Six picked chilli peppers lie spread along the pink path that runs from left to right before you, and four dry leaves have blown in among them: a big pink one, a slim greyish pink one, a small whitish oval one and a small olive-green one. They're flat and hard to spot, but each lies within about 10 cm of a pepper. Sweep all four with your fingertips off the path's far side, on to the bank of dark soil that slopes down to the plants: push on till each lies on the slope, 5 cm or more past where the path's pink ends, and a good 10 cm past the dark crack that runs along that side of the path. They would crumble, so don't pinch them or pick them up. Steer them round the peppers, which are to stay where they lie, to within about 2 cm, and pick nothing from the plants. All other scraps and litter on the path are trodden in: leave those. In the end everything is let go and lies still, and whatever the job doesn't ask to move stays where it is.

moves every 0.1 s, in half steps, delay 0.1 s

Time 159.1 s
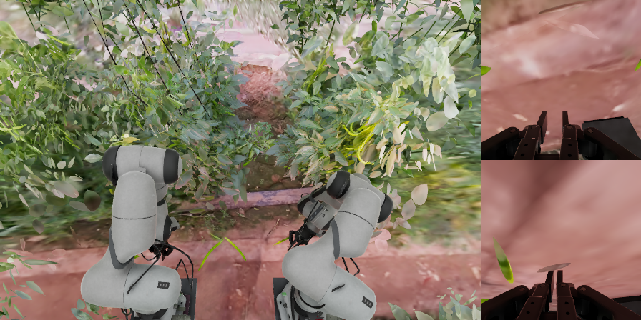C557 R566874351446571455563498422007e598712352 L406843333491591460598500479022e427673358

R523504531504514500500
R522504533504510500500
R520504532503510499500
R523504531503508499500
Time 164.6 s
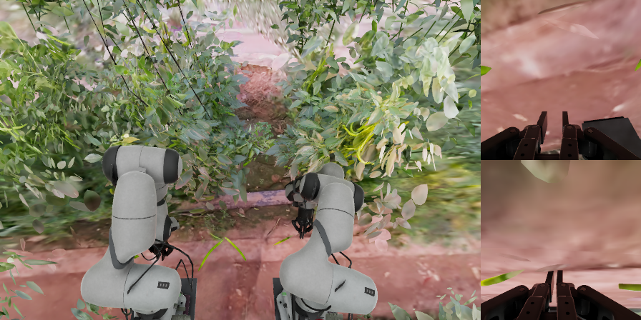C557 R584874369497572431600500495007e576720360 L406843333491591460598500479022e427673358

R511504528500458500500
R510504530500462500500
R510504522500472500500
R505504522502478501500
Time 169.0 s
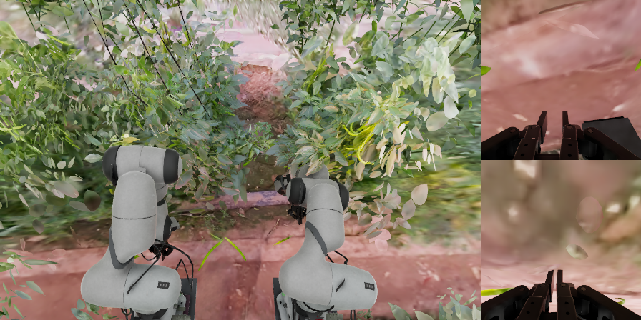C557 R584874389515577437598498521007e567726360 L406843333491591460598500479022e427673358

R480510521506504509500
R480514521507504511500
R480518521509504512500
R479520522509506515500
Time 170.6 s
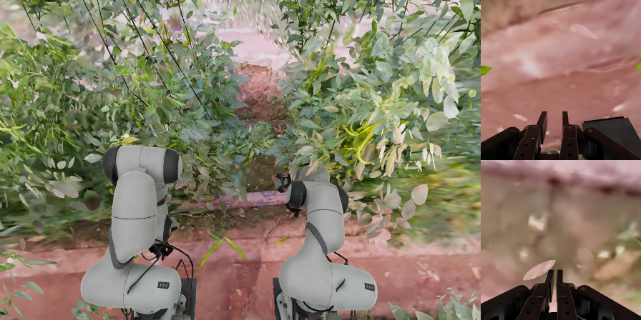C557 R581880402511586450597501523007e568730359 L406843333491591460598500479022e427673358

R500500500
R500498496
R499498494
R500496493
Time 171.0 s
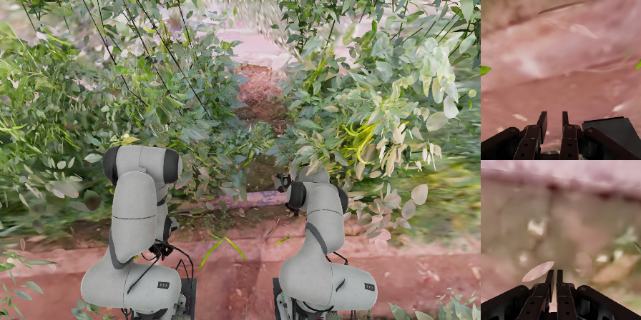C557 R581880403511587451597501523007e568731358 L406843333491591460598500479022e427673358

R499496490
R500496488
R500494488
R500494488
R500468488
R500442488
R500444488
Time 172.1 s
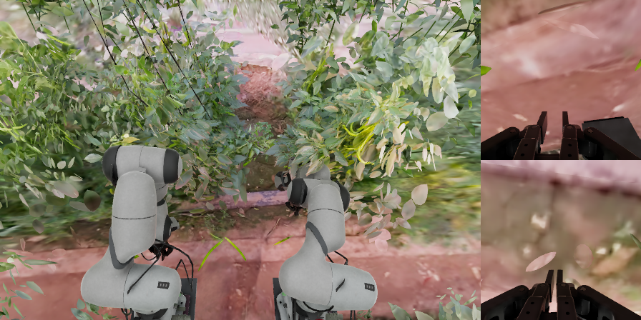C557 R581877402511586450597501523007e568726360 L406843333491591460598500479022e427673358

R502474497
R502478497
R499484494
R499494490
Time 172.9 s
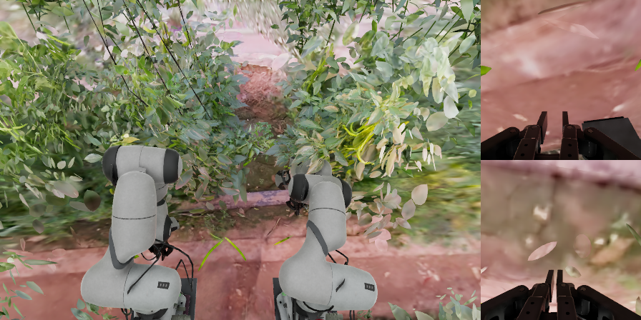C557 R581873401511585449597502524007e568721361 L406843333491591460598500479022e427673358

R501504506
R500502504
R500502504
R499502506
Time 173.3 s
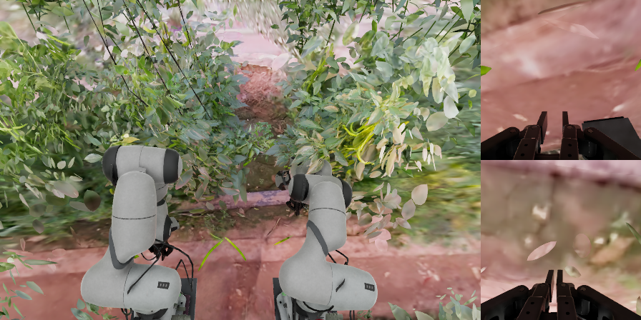C557 R582873401511586449597501523007e568721361 L406843333491591460598500479022e427673358

R500502504
R500502504
R498504503
R499504502
R497504501
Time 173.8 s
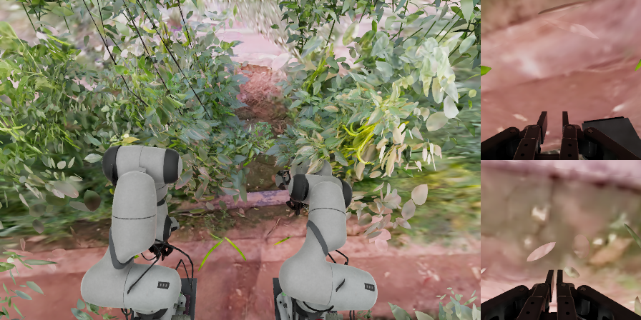C557 R582873402511586450597501523007e568721361 L406843333491591460598500479022e427673358

R492502490498496503500e492500502
R481498469489486510500e474494505
R473494453483478515500e453490508
R473490448482476517500e445486508
R481488462486482510500e453486508
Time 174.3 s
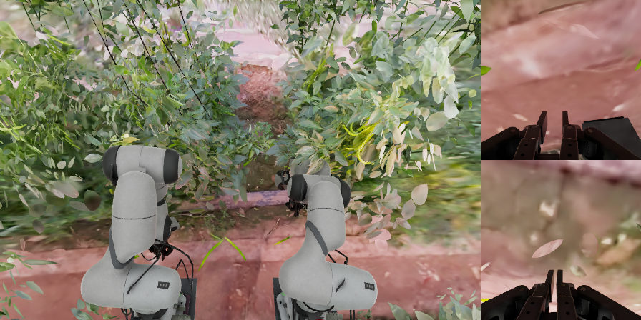C557 R579873398509584447596508528007e566721362 L406843333491591460598500479022e427673358

R490486478491488506500
R497486486495492504500
R503486488495496504500
R505486489496496502500
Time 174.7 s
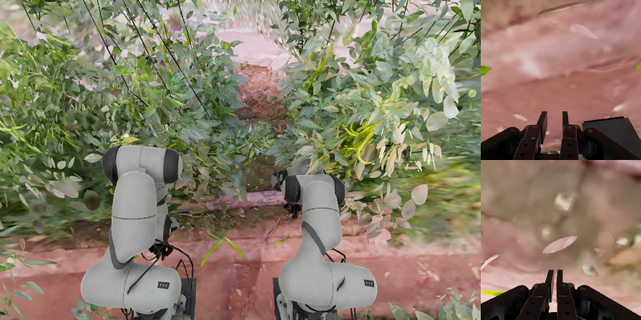C557 R578873396510583445594510532007e562721362 L406843333491591460598500479022e427673358

R502486489
R501486491
R497488493
R495490497
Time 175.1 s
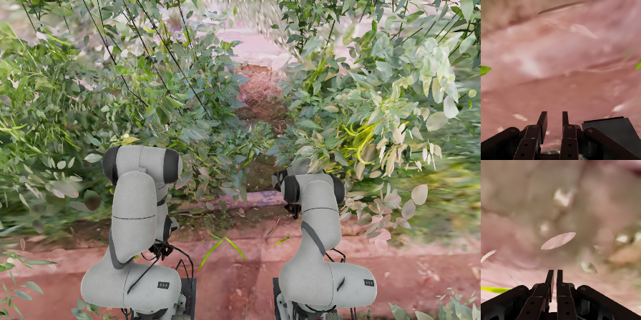C557 R578873395510583444594511533007e562721362 L406843333491591460598500479022e427673358

R497492498
hold
hold
hold
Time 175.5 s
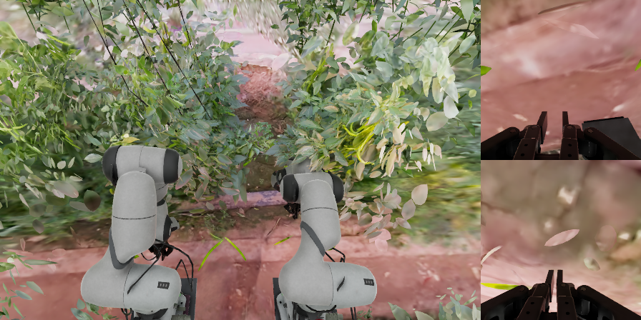C557 R578871395510582444594511533007e561719363 L406843333491591460598500479022e427673358

R502504501
R501504503
R501504503
R501504503
R501504503
R501504503
R501504503
R501512503
R501520503
R501524503
R501528503
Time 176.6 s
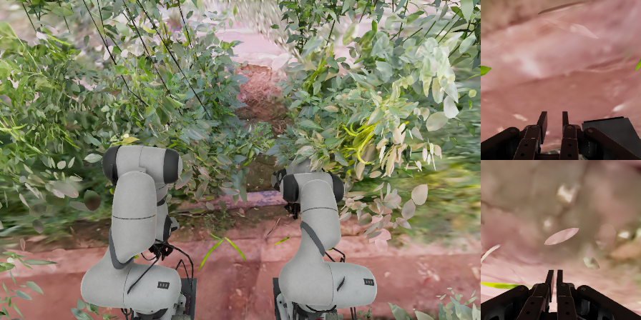C557 R578872394511582444594511533007e561720362 L406843333491591460598500479022e427673358

R501530503
R500530504
R500526504
R500524504
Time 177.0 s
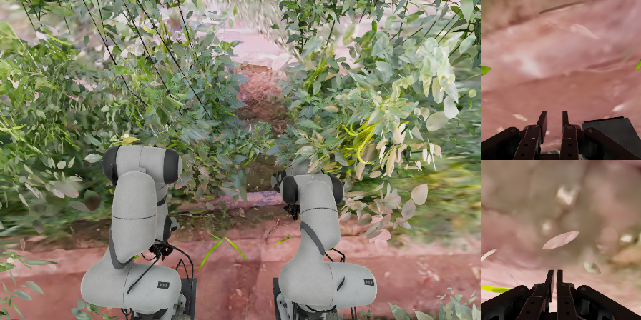C557 R578874394511582444594511534007e561722362 L406843333491591460598500479022e427673358

R500520504
R500518504
R500516504
R500516504
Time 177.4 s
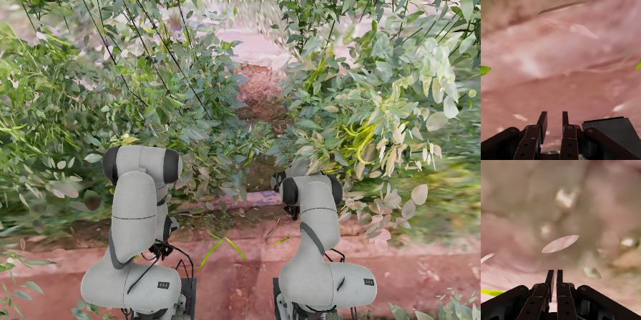C557 R578875394511582444594511534007e561723362 L406843333491591460598500479022e427673358

R500516504
R500514504
R501514503
R501512503
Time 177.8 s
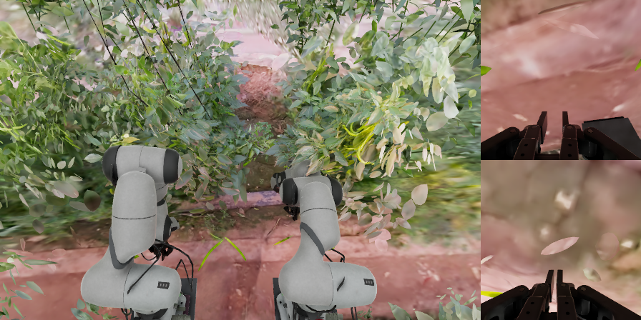C557 R578876395511582444594511534007e561724361 L406843333491591460598500479022e427673358

R499512502
R499512502
R499508502
R499506502
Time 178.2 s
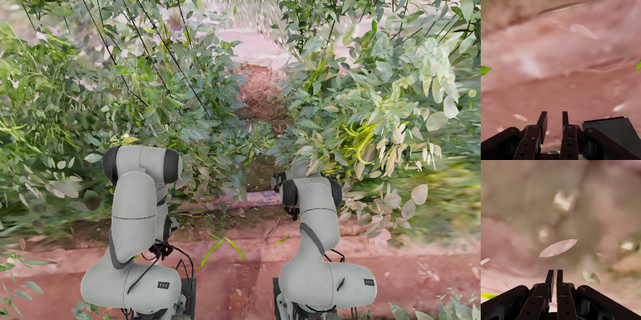C557 R578877395511582444594511533007e561726361 L406843333491591460598500479022e427673358

hold
hold
R497502498
R497502498
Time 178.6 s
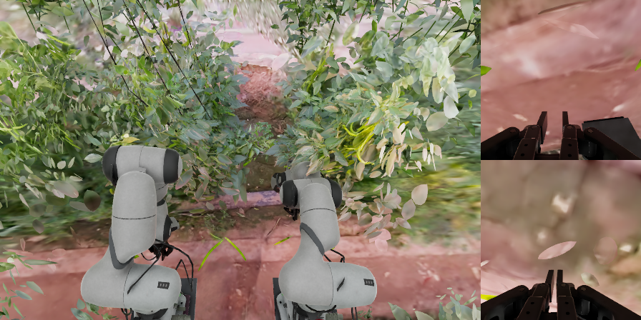C557 R578877395510582444594511533007e561727361 L406843333491591460598500479022e427673358

R497502498
R497502498
R497502498
R498502496
R498502496
hold
R498502499
R497502501
R495504504502500501500
R494506506
R494508510503500502500
R496510514506500501500
R497512517508500503500
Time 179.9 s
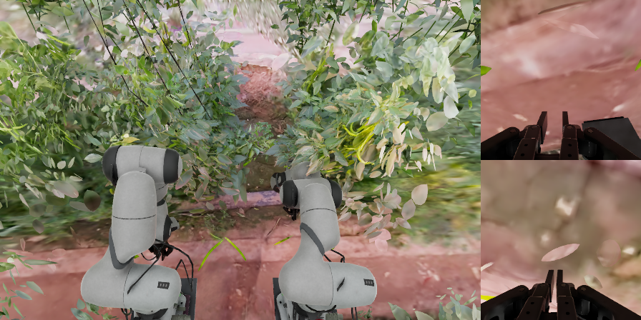C557 R577877396509583444594512533008e561727361 L406843333491591460598500479022e427673358

R497512520508500503500
R497514524511502502500
R496516526511502502500
R497516527511500502500
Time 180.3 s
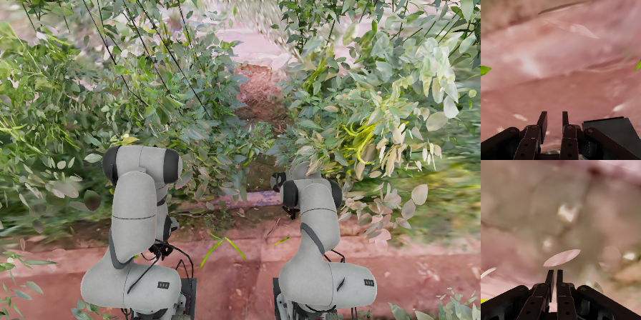C557 R576878398508584447594512533008e562727360 L406843333491591460598500479022e427673358

R499516525511500502500
R499516525511500502500
R499516525511500502500
R500500500500500500500
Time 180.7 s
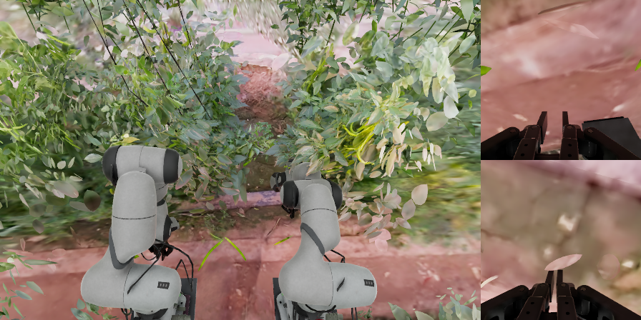C557 R575879400507586449594512533008e562728360 L406843333491591460598500479022e427673358

R500500500
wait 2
R501490498
R502480497
R502480497
R502480497
R502480497
R502480497
R501482498
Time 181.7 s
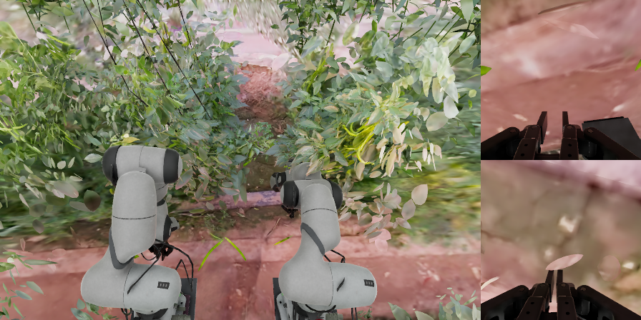C557 R574879399507586449594512532008e562727360 L406843333491591460598500479022e427673358

R502484501
R502486504
R502492504
R502498504
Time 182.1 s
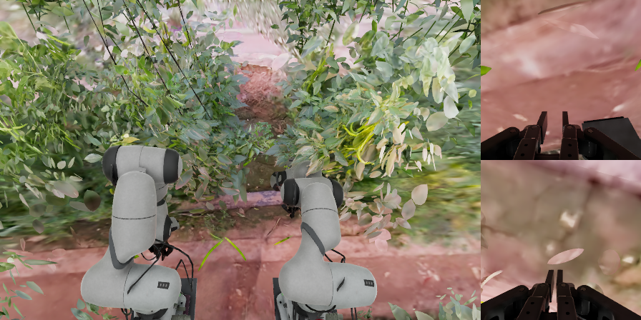C557 R575877399506585448594512532008e562725361 L406843333491591460598500479022e427673358

hold
R502506501
R502506501
R501506503
R502504504
R502504504
R502504504
R503504502
R503504502
R511504497499502497500e501506498
R522500488494504494500e502508497
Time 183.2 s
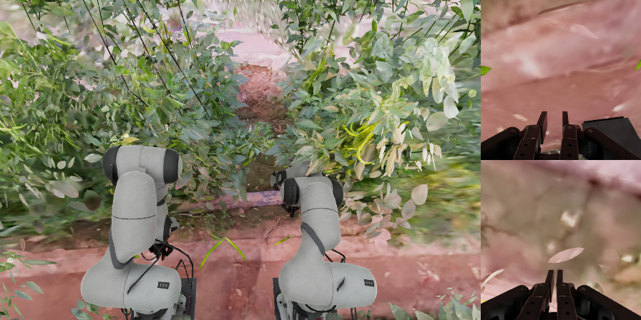C557 R575877399507585448594512532008e562724361 L406843333491591460598500479022e427673358

R527500484494506491500e502510497
R518500486493506493500e502510497
R509500489494506494500
R500500496496506495500
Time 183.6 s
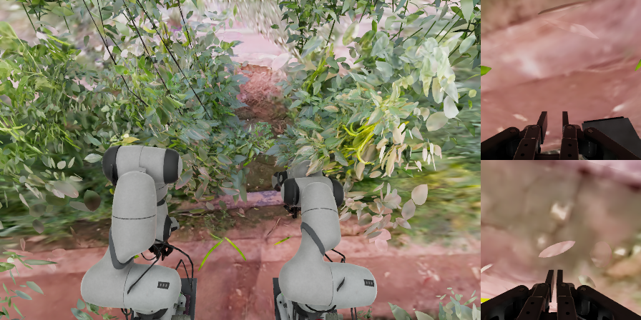C557 R578877398509584447594511532008e562725361 L406843333491591460598500479022e427673358

R498498496498506496500
R497498498498506496500
R497498498498506496500
R498498499
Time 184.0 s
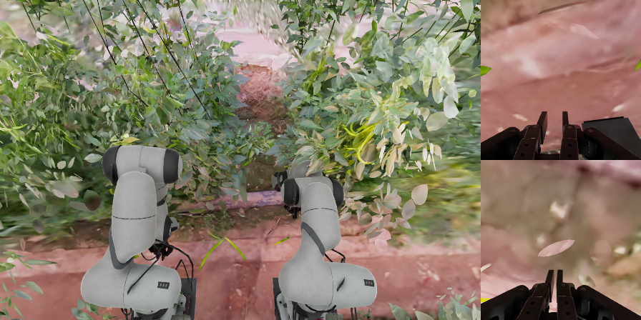C557 R578876397509584447595510531008e562725361 L406843333491591460598500479022e427673358

R498504499
R500508500
R500510500
R500512500
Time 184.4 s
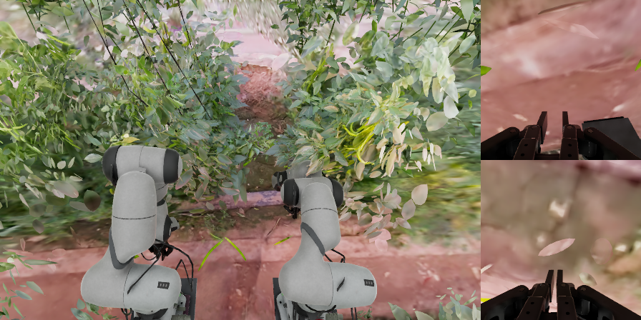C557 R578877397509584446595509530008e562726361 L406843333491591460598500479022e427673358

R500510500
R499508502
R501506503
R501506503
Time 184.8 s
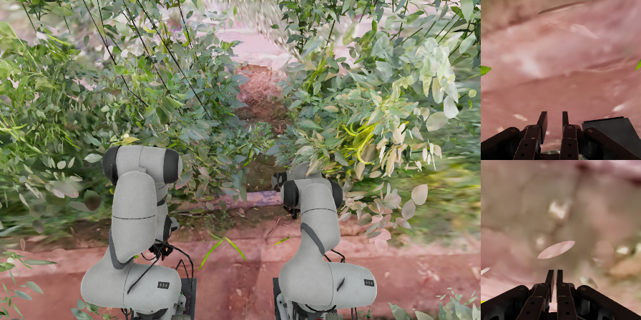C557 R578878397509584446595509530008e562727360 L406843333491591460598500479022e427673358

R500504504
R500504504
R499506506
R497506508503500502500
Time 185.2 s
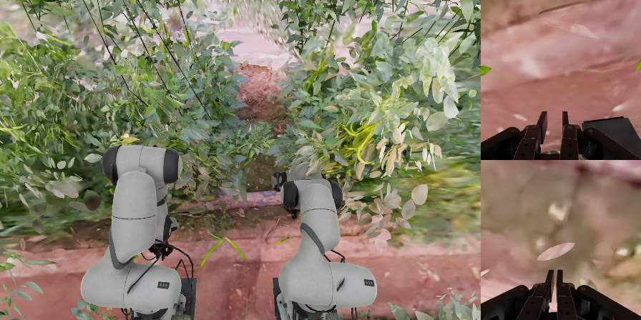C557 R578878398509584446595509530008e562728360 L406843333491591460598500479022e427673358

R496508510
R494508513
R495510516505500503500
R492512516507500504500
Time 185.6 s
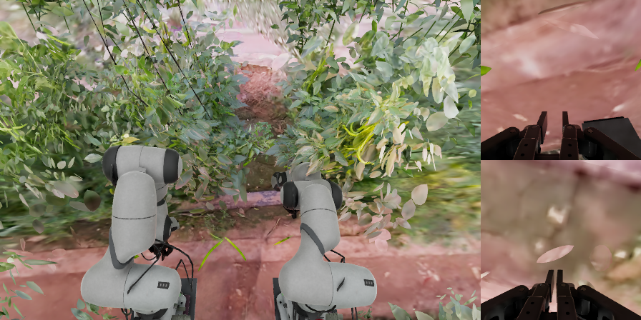C557 R578879399509584447595509530008e562729360 L406843333491591460598500479022e427673358

R492512516507500504500
R491514518507500504500
R490514520508502505500
R488516519508502505500
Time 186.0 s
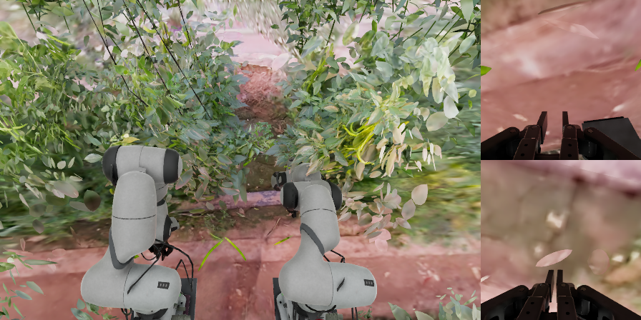C557 R578879400509585448595508530008e562730360 L406843333491591460598500479022e427673358

R488516519508502505500
R488516519508502505500
R487516520508502505500
R489516521510502506500
